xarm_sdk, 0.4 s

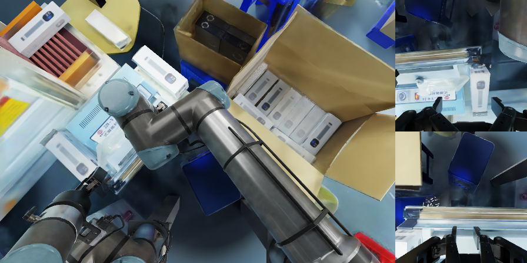R 452 241 122, 0 -1 -100, -80 60 0, 34. L 258 393 250, 30 32 -90, -73 68 0, 88. Camera 343 73 780, 14 3 -99, 5 -100 -2
right.set_servo_cartesian([452.2, 240.7, 122.0, -179.7, -0.3, -127.1])
right.set_gripper_position(334)
left.set_servo_cartesian([258.1, 392.6, 250.0, 179.9, 25.9, -132.9])
left.set_gripper_position(850)

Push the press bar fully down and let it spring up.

right.set_servo_cartesian([437.4, 221.8, 229.6, -179.7, 0.0, -127.1])
right.set_gripper_position(850)
left.set_servo_cartesian([258.2, 392.7, 249.8, 179.9, 25.9, -132.9])
